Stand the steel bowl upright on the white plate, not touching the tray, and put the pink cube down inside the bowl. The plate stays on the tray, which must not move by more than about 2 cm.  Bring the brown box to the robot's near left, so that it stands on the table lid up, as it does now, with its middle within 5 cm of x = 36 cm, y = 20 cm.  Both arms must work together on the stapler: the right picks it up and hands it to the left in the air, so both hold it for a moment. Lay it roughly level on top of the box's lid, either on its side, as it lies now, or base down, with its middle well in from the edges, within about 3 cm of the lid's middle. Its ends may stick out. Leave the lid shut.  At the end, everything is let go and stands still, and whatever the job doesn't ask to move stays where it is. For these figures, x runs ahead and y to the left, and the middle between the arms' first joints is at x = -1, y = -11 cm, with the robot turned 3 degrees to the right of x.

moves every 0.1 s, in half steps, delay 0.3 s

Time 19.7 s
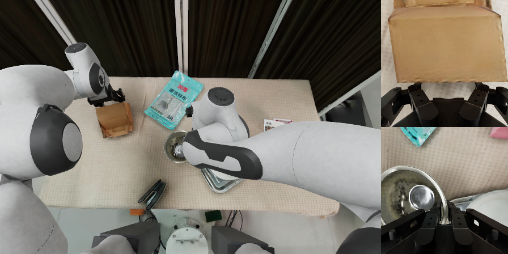C569 R506699309484598491596518523009e564562237 L411717357506599484403502476070e424585272

R576492496511496496492 L509500464503518503500
R587492496511496496492 L508500456503520503500
R570492498511498496492 L506498467503514503500
R578494497510498494492 L504496462503510503500
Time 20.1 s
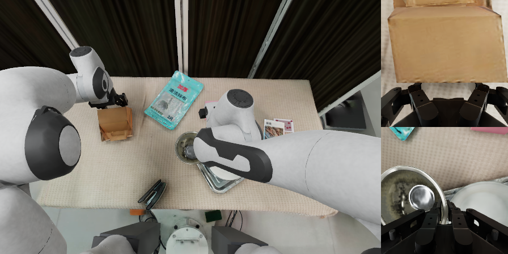C569 R517698308482598491595519523009e564560231 L414717353504599484401502487070e425582270

R582494496510496494492 L502496456504508505500
R594496493509496494492 L503498447504506505500
R605502493508496493492 L503498437504506505500
R608506492507496491492 L504496429503504503500
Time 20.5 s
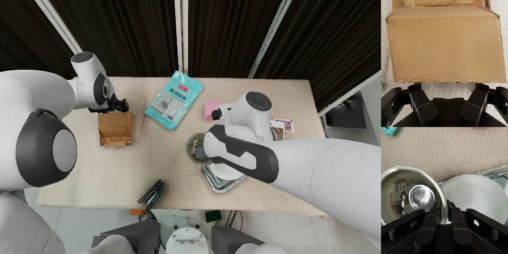C569 R528698307481598492595520523009e561558227 L415718347503599483400502493070e426579267

R593508491505496491492 L502496435505504502500
R587518491504498494492 L502494428505504502500
R580526494505498496492 L501494426505502502500
R561526497505496496492 L500494440
